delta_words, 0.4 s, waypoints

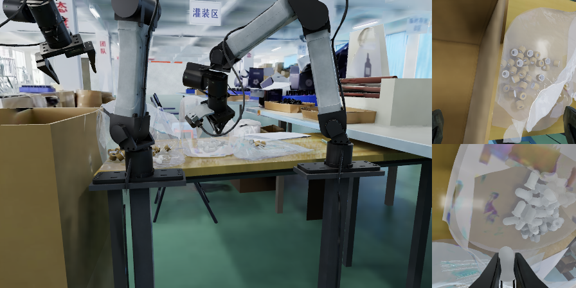R 4 136 954, 0 85 52, -52 -45 73, 12. L -387 -37 843, 8 81 58, 90 -30 31, 97. Camera 220, 0 19 98, 100 0 0

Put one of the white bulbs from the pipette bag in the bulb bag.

R left 14 down 1 away 3 tipaway 2 ccw 8 tipright 2 close 4 L away 1 tipaway 0 open 1
